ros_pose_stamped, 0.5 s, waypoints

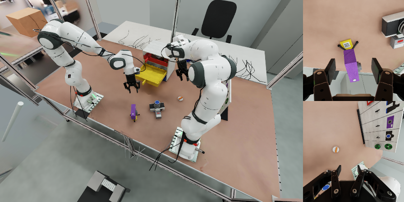R 383 -322 280, -29 -44 -85, -25 -82 51, 62. L 125 46 207, -30 -26 -92, 35 -92 15, 63. Camera -466 -403 1069, 53 25 -81, 43 -90 0
right_pose: {position: {x: 0.3833, y: -0.3220, z: 0.2801}, orientation: {x: 0.948, y: -0.164, z: -0.112, w: 0.249}}
right_gripper: {position: 0.0619}
left_pose: {position: {x: 0.1251, y: 0.0461, z: 0.2067}, orientation: {x: 0.965, y: 0.165, z: -0.172, w: 0.106}}
left_gripper: {position: 0.0632}

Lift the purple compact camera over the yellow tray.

right_pose: {position: {x: 0.2974, y: -0.2671, z: 0.2846}, orientation: {x: 0.961, y: -0.056, z: -0.189, w: 0.197}}
right_gripper: {position: 0.0622}
left_pose: {position: {x: 0.0842, y: 0.0336, z: 0.1851}, orientation: {x: 0.922, y: 0.213, z: -0.309, w: 0.096}}
left_gripper: {position: 0.0681}
